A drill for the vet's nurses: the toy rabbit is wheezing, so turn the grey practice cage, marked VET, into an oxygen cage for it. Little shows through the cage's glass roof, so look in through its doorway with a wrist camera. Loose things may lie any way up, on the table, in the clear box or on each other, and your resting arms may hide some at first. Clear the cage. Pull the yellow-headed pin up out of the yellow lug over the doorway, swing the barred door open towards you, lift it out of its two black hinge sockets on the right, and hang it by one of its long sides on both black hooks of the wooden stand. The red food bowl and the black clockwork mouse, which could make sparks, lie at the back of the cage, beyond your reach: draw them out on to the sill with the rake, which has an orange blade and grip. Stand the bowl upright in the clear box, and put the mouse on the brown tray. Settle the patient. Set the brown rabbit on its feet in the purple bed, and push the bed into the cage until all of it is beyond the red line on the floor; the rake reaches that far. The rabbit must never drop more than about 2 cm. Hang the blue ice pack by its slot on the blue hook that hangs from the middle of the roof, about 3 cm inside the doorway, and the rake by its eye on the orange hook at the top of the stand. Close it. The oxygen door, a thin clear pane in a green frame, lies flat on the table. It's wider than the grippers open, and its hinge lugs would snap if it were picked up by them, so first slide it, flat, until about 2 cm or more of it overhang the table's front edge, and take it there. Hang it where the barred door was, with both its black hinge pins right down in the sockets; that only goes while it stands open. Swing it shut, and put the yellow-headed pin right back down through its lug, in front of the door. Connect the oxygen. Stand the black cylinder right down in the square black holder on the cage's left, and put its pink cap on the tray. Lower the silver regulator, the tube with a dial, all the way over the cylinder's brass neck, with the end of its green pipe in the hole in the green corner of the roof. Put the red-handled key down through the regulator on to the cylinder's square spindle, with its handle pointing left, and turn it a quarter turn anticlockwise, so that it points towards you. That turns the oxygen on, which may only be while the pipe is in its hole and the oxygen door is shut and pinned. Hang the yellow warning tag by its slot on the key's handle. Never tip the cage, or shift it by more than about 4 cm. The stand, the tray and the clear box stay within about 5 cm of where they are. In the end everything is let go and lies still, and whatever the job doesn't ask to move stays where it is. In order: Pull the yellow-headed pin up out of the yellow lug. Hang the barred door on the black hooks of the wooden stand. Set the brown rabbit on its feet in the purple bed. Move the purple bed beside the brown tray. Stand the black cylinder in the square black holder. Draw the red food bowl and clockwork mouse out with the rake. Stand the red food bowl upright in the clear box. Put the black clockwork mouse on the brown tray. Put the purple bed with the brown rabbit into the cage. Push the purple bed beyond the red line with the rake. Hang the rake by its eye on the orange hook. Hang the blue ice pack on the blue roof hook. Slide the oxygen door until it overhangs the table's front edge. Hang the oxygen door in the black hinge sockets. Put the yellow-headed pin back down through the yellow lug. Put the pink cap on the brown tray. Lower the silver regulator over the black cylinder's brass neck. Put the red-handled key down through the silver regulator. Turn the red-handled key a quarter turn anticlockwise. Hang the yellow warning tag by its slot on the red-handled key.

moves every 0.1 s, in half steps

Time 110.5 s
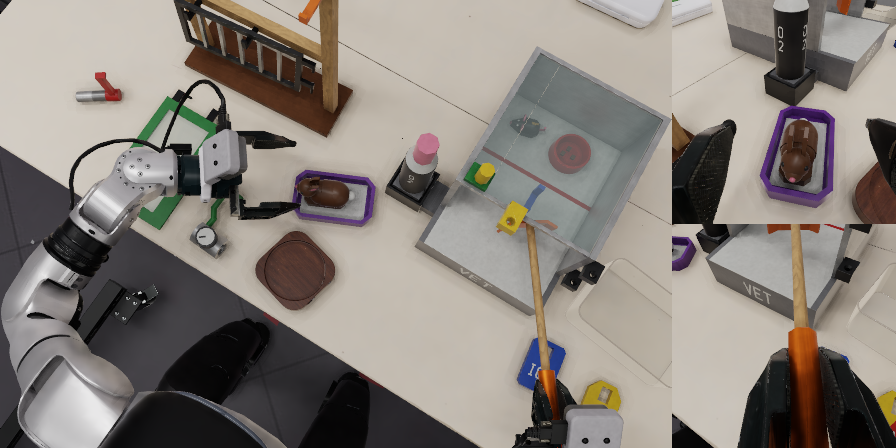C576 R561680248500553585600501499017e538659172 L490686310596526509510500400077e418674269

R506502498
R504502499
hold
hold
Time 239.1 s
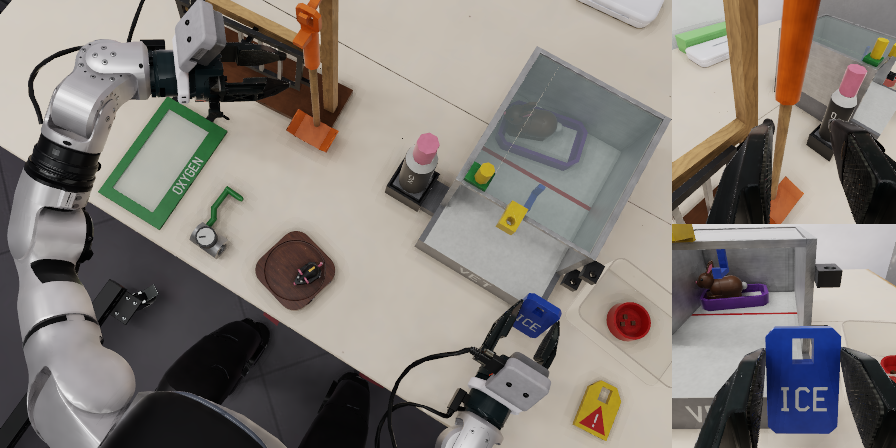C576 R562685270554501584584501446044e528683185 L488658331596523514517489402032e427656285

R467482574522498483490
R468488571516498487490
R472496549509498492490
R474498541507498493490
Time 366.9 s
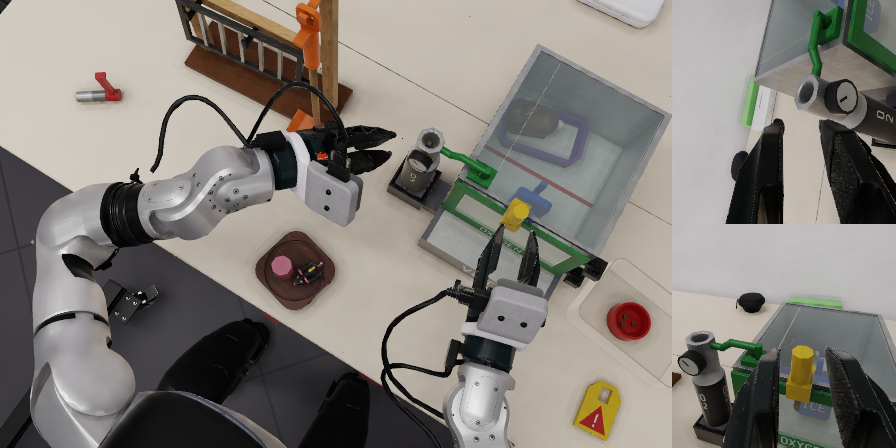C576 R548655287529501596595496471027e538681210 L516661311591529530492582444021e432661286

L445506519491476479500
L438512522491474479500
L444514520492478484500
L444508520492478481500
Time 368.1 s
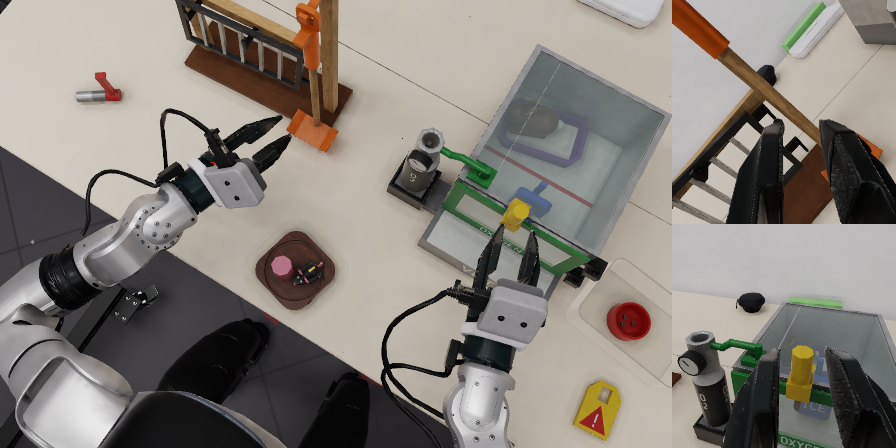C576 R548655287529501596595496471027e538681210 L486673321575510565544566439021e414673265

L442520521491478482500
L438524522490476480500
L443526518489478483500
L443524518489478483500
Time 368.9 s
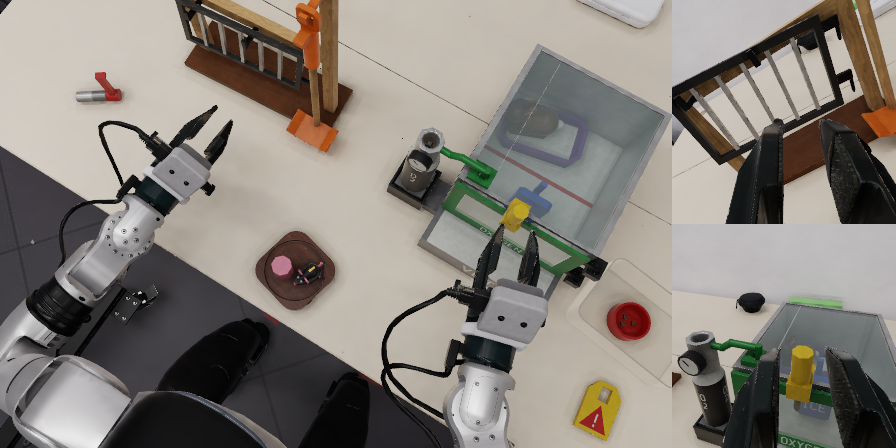C576 R548655287529501596595496471027e538681210 L467680328557504582571549448021e412678253

L443532516487478484500
L439530516487478484500
L433532518486476483500
L441532515486478483500
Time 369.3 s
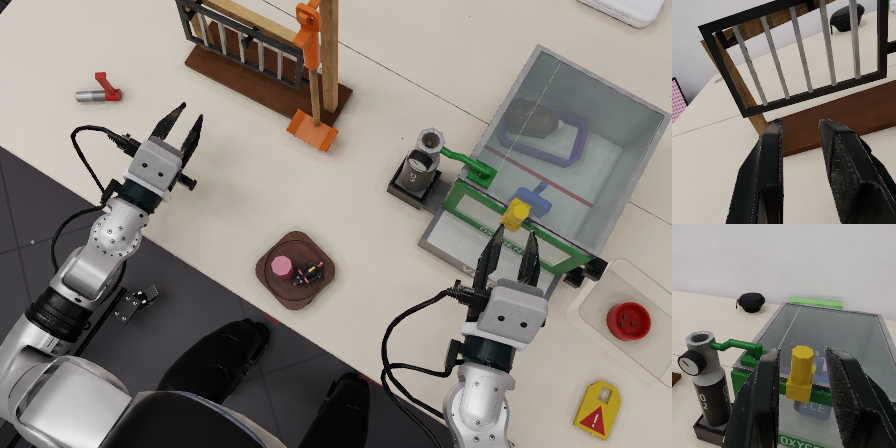C576 R548655287529501596595496471027e538681210 L455685332543505590584536459021e413680249

L439532516488476482500
L433536515487474480500
L439532513487478484500
L438532514487478484500
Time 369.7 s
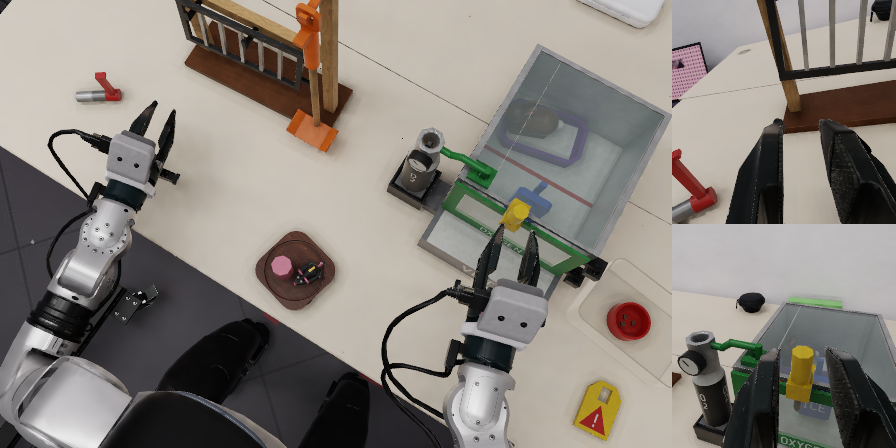C576 R548655287529501596595496471027e538681210 L444690336530506595592524470021e415682248

L433534518485476481500
L442530514488478482500
L442530514488478482500
L444530513489478483500
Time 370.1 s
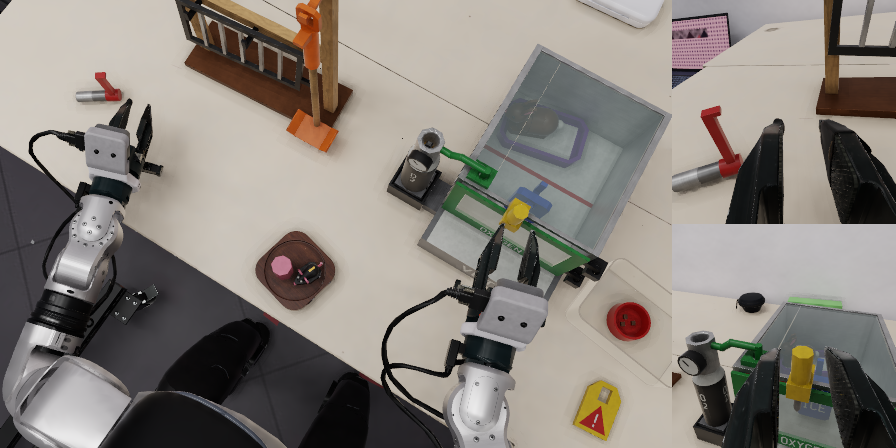C576 R548655287529501596595496471027e538681210 L434694339517510598598513482021e416683248

L442530514489478483500
L463522505491486489500
L469520504492490491500
L473518503492492491500
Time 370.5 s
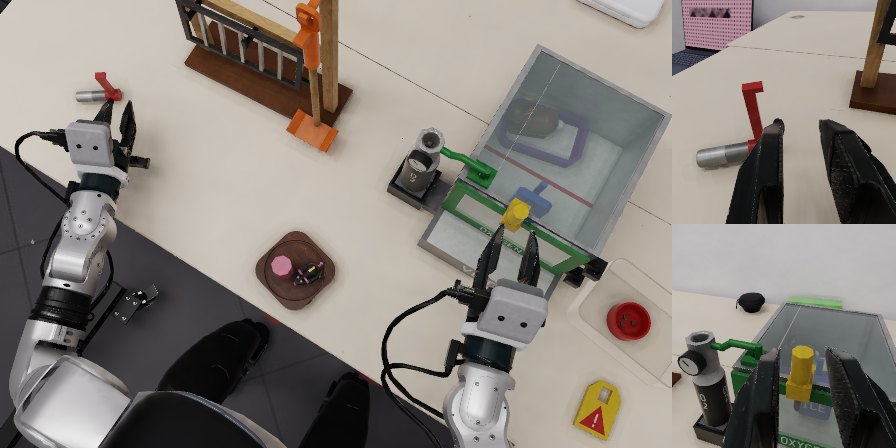C576 R548655287529501596595496471027e538681210 L427697341508513599599506492021e417684249

L472520504492490491500
L476518504493492493500
L482516502494494494500
L484516501494494494500
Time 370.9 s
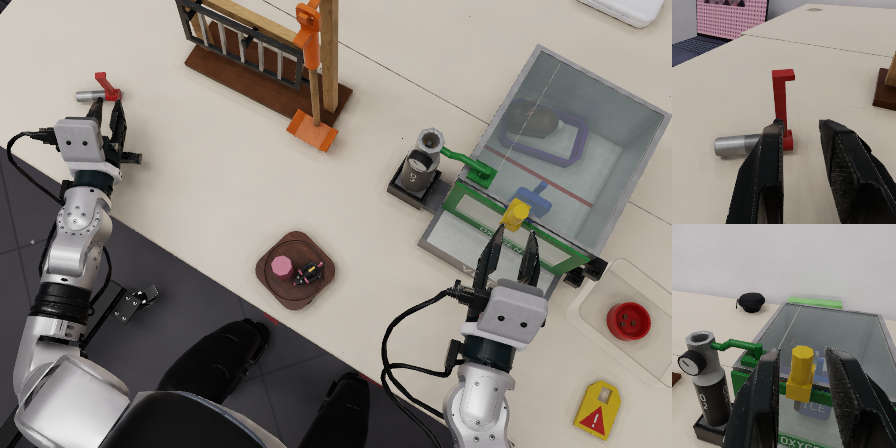C576 R548655287529501596595496471027e538681210 L423699342503515599600502497021e418684250

L486514500494496494500
L484514501494496494500
L486512500495496496500
L493508500
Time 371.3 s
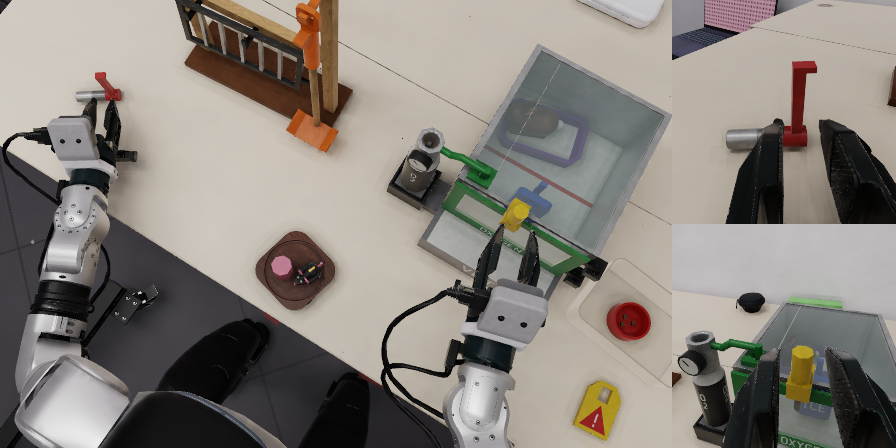C576 R548655287529501596595496471027e538681210 L420700343499516599600499501021e418684251

L499506498
L501506497
L501506497
L502504496
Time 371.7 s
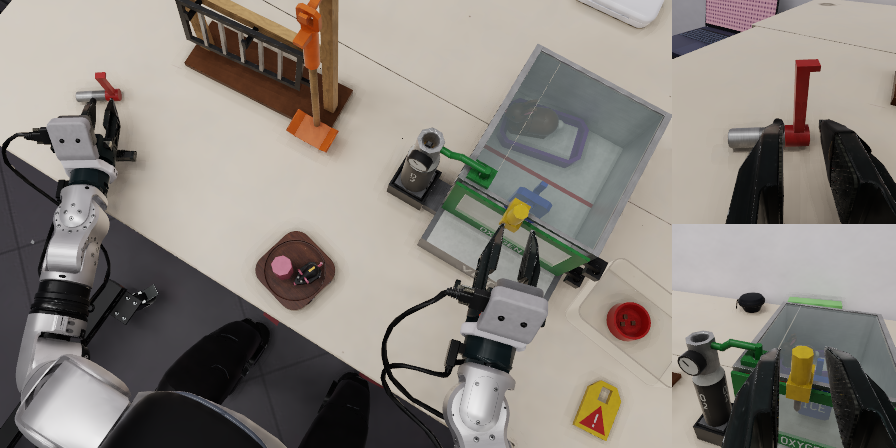C576 R548655287529501596595496471027e538681210 L420701343499517599600499501021e418684251

L502504496
L502502496
L503502498
L503502498
L503502498
L502502496
L502504496
L503502498
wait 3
L503502498
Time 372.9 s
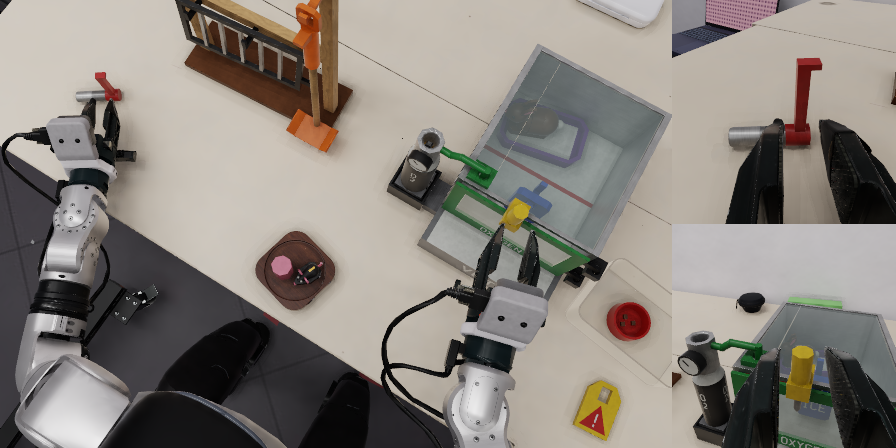C576 R548655287529501596595496471027e538681210 L420701343499517599600498501021e418684251

L503502498
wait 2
L502502506
L501504516500498500500
L499506524
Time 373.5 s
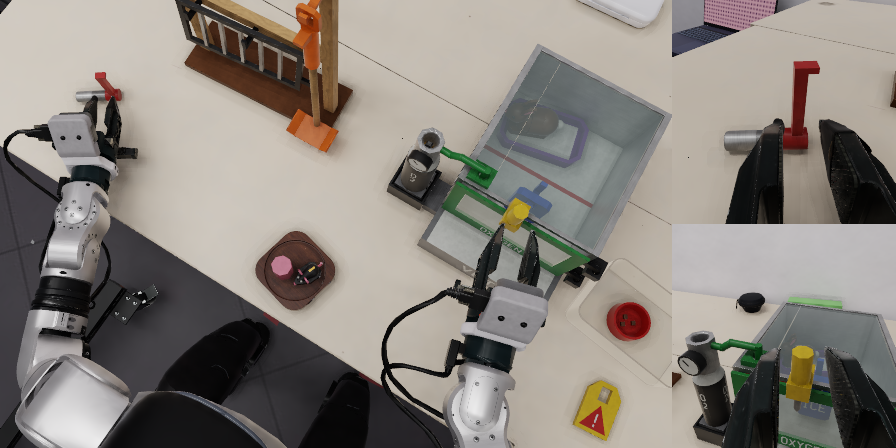C576 R548655287529501596595496471027e538681210 L421701345499517599600497501021e419684253

L498508525501496502500
L496508531501496504500
L498508537502496506500
L497508535502498506500
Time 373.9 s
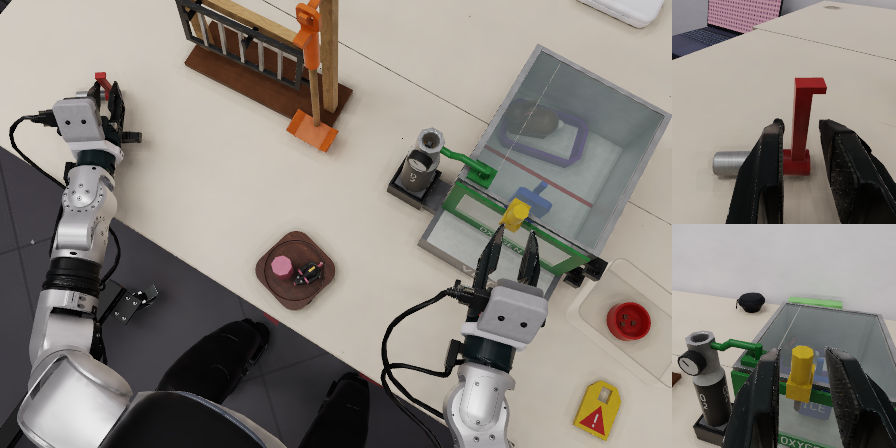C576 R548655287529501596595496471027e538681210 L421702350497516599600497504021e422684259

L495510529
L497508517
L498504508
L501502502499500503479
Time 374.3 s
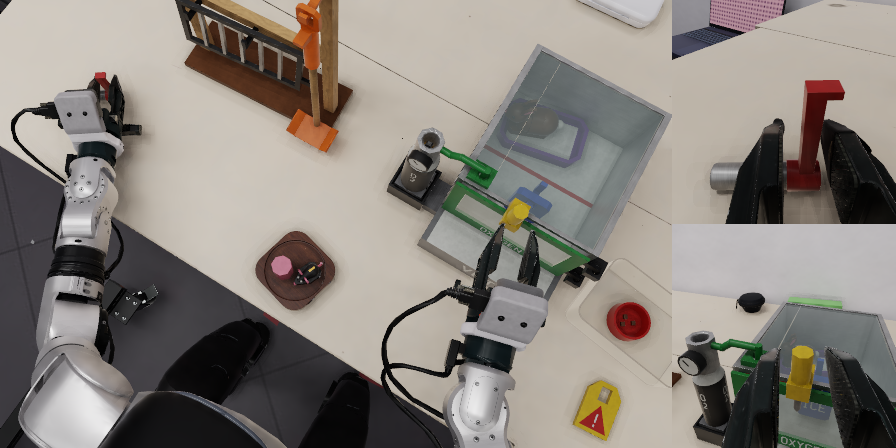C576 R548655287529501596595496471027e538681210 L420703353496516599600498505016e423683262

L502498503499500503479
L504498502501500502491
L505498504501502502493
L505498504501502502493
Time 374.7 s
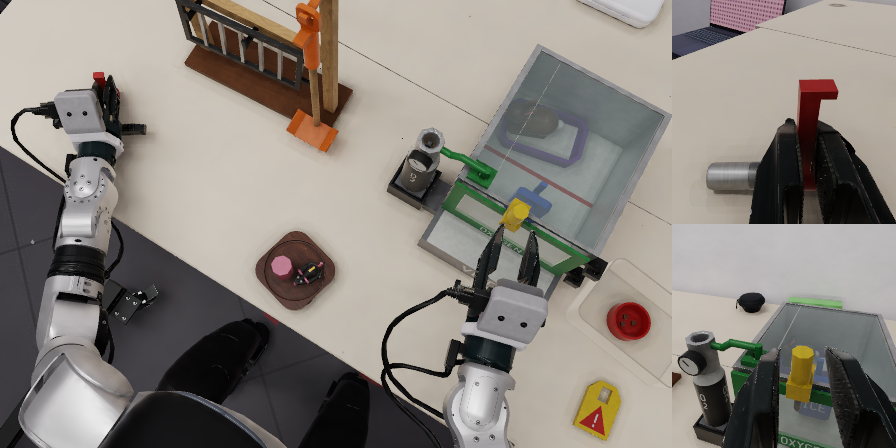C576 R548655287529501596596496471027e538681210 L420703353496516599600498505008e423683262

L504498502501502502493
L504480502
L506462501
L506448501
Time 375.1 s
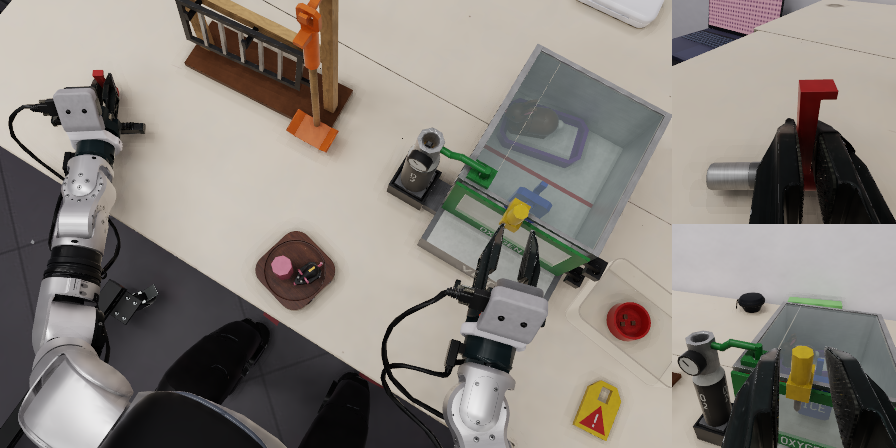C576 R548655287529501596596496471027e538681210 L420700353496517599600500504008e422683261

L504442502
L502458503
L501476502
L498490501
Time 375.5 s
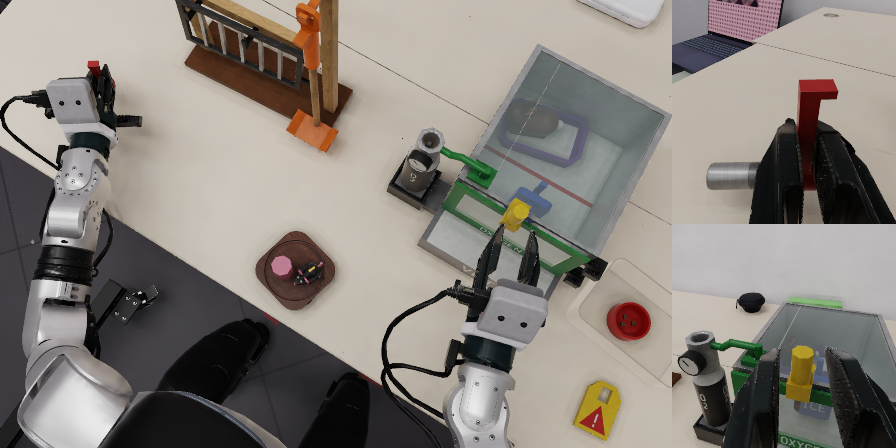C576 R548655287529501596596496471027e538681210 L421695353497517599600499503008e420682261

L497492502
L497492502
L497494502
L497492502
L497494502
L497492502
L497492502
L497494502
L497494502
L497492502
L497492502
L497494502
L497494502
L497494502
L497492502
L497494502
L497494502
L497494502
L498494504
L497494502
L498496501
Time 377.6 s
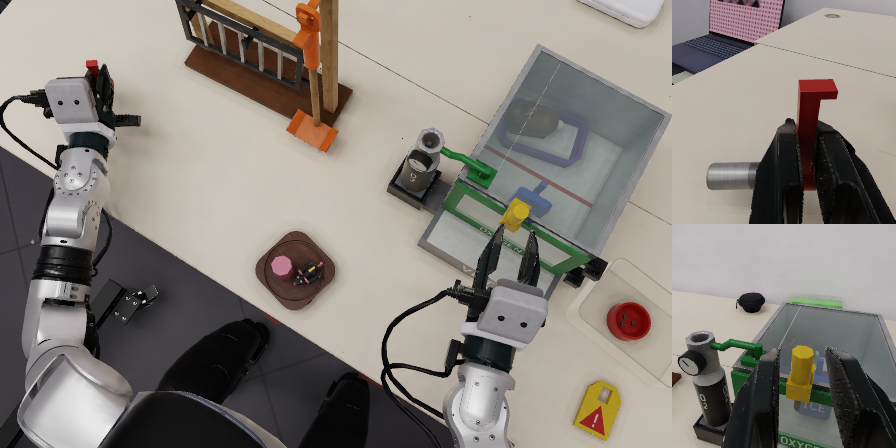C576 R548655287529501596596496471027e538681210 L421695353496517599600499504008e420682261

L499494503
L499494503
L507488503504500499493e501500502
L527470509510502493493e504500507
L559442514522504486493e510500512
L595416514531508475493e518502517
L620396508536510464493e523502521
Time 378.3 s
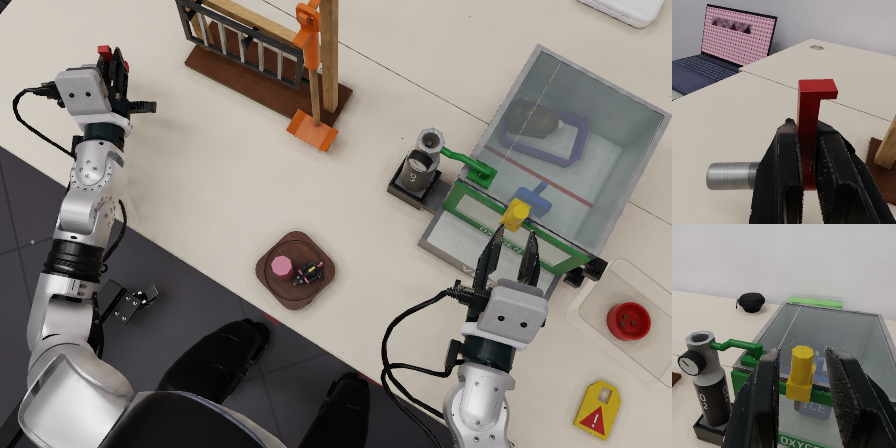C576 R548655287529501596596496471027e538681210 L430684355498504600599490502008e422682263

L635384495538512452493e528502525
L645382477532516439493e533502524
L648388460523520430493e535502525
L648402444512524423493e536500526
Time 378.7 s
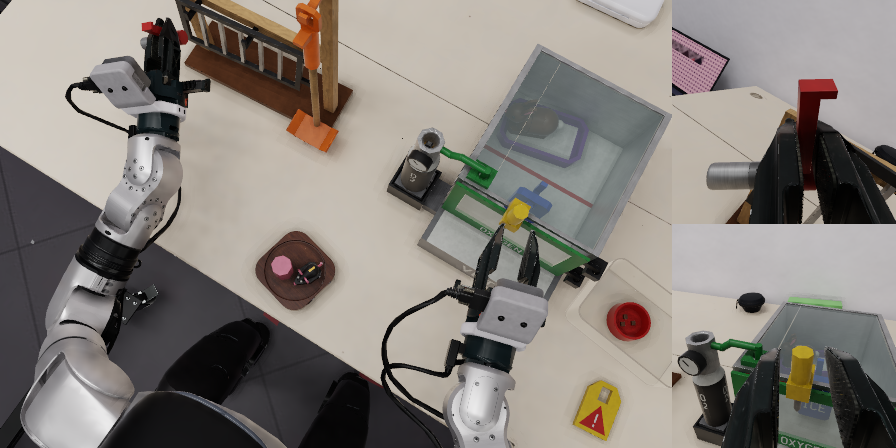C576 R548655287529501596596496471027e538681210 L453664352504485599589456490008e427682267

L643422430498530420493e537496528
L641446420485536422493e538496525
L637468413473542429493e539494523
L631488407463544440493e538494521
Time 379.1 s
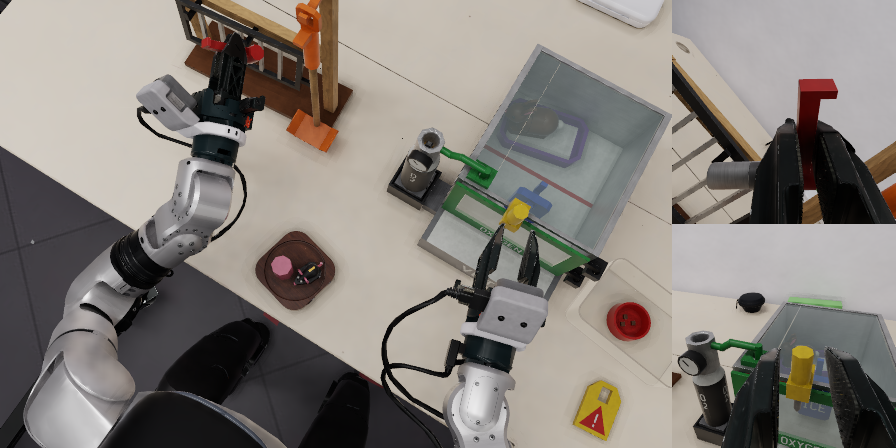C576 R548655287529501596596496471027e538681210 L476654339517490598558421482008e433680272

L620504405457546452493e535492520
L607512404455546465493e531492518
L589518413460542476493e526494514
L569516426469534485493e521494510
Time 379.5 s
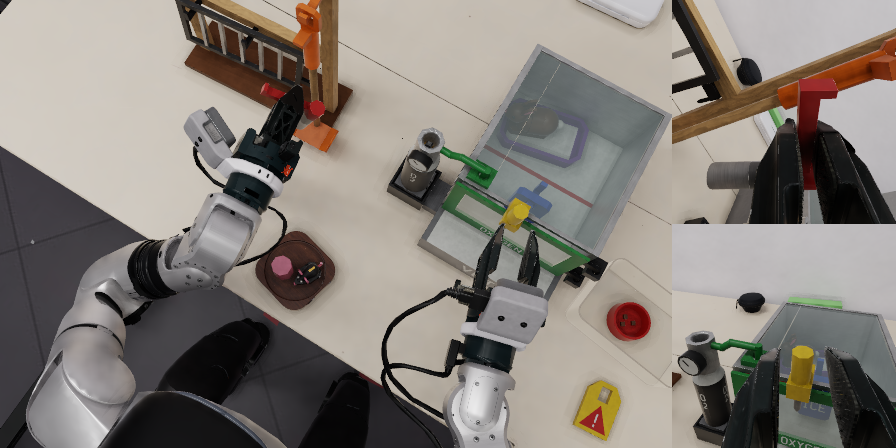C576 R548655287529501596596496471027e538681210 L493656324540508591537408492008e438679275

L545512452480522491493e516496506
L526504474490512495493e511498502
L512500490496504498493
L508496495
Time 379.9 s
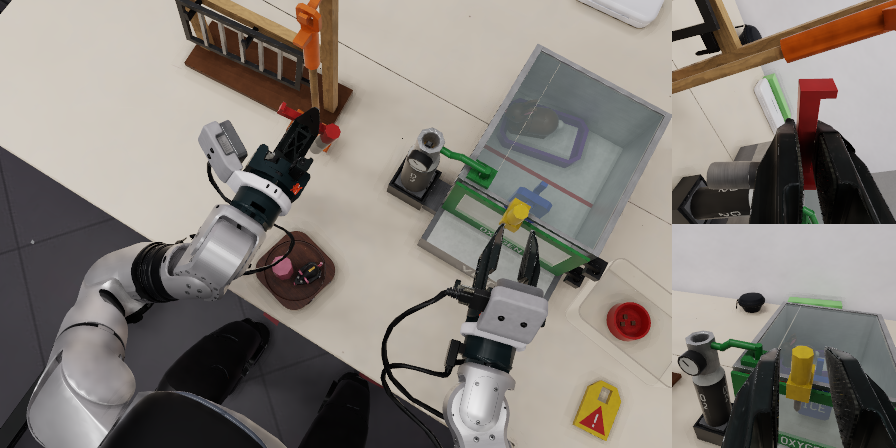C576 R548655287529501596596496471027e538681210 L496658320546514588535406497008e439679275

L507494496
L507492496
L505492497
L506492498
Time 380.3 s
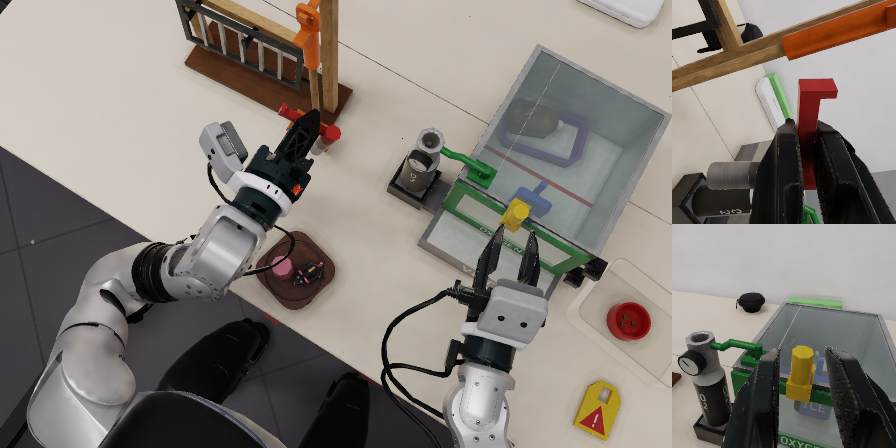C576 R548655287529501596596496471027e538681210 L496658319546514588535406497008e439679276

L506492498
L506492498
L506492498
L506492498
L506492498
L506492498
L503494498
hold
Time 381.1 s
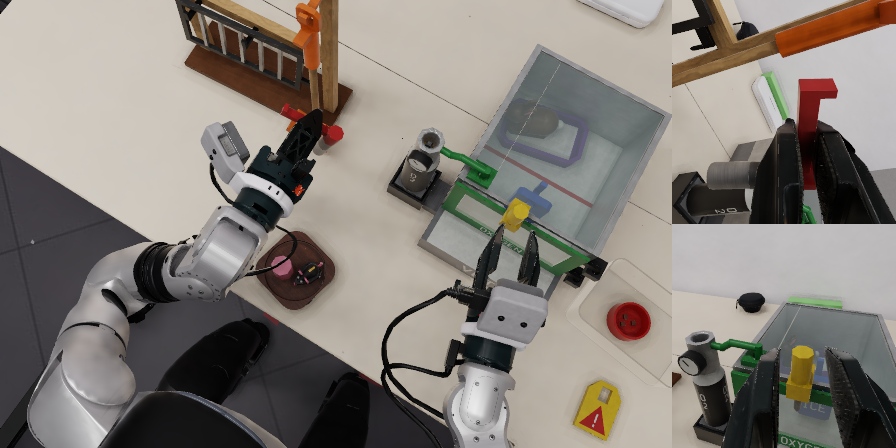C576 R548655287529501596596496471027e538681210 L497657319546513588534406496008e440679276

hold
hold
L528488503498508489493
L558478505497514481493
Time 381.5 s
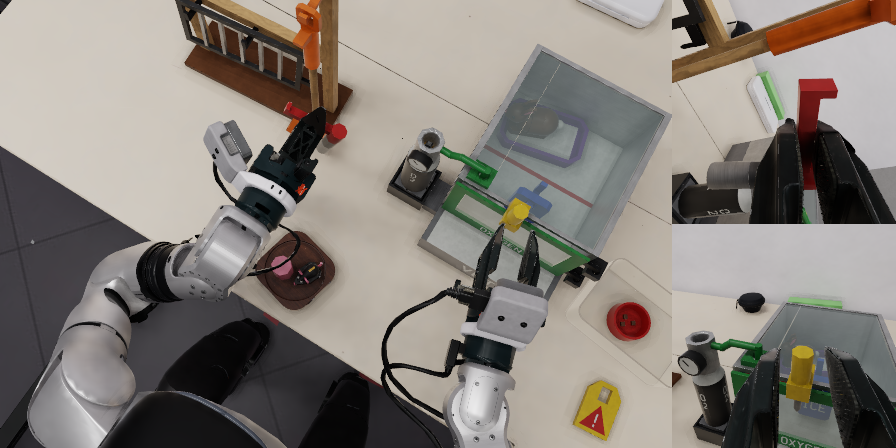C576 R548655287529501596596496471027e538681210 L500655319549511587531405495008e442679276

L567480507493516478493
L568484508491516479493
L570482509491516479493
L566482509491516479493
